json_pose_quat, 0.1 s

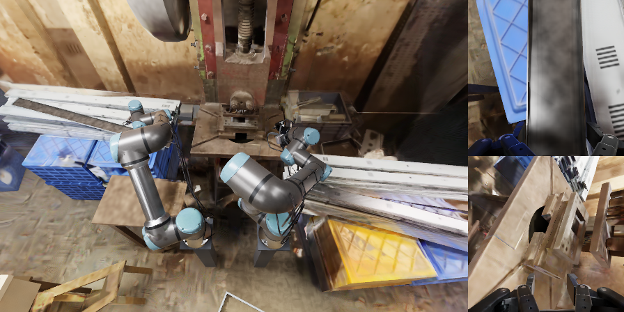R 509 -229 230, 65 37 -66, 59 30 75, 47. L 646 616 8, 4 11 -99, 95 -30 1, 83. Camera -330 -10 1208, 57 1 -82, 1 -100 -1
{"right": {"position": [0.509, -0.229, 0.230], "rotation": [0.204, 0.471, 0.780, 0.358], "gripper": 0.047}, "left": {"position": [0.646, 0.616, 0.008], "rotation": [0.031, -0.804, -0.592, -0.048], "gripper": 0.083}}

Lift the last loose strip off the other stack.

{"right": {"position": [0.513, -0.099, 0.225], "rotation": [0.197, 0.378, 0.781, 0.456]}, "left": {"position": [0.646, 0.615, 0.005], "rotation": [0.032, -0.804, -0.592, -0.046], "gripper": 0.079}}
